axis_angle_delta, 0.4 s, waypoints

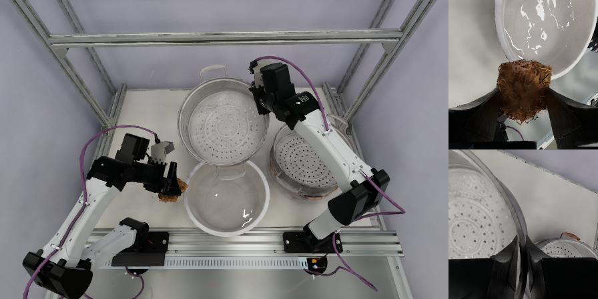R 390 -117 325, 79 24 -57, 37 -92 12, 9. L 137 174 195, 24 -55 -80, -39 -81 44, 64. Camera -165 -16 953, 51 2 -86, 1 -100 -2

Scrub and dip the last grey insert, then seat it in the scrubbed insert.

right position: -4.9 0.5 4.7; rotation: -0.28 -0.41 0.87 25.7; gripper: 0.0
left position: -0.6 0.1 3.7; rotation: -0.94 0.31 0.14 10.7; gripper: 2.4
